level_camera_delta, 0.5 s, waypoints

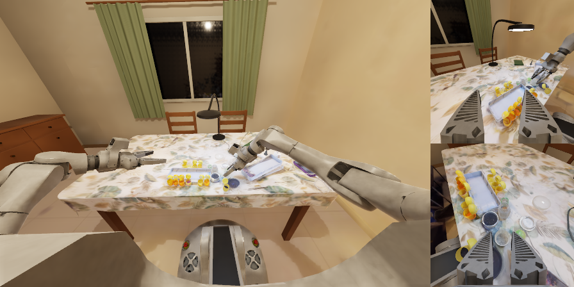R 64 545 586, -48 84 26, 48 0 88, 54. L -319 374 531, 56 42 71, 79 0 -62, 119. Base. Camera 594, -1 49 87, 100 2 0

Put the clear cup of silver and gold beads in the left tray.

R500502500500500499483 L500500501500500499499 B500500500
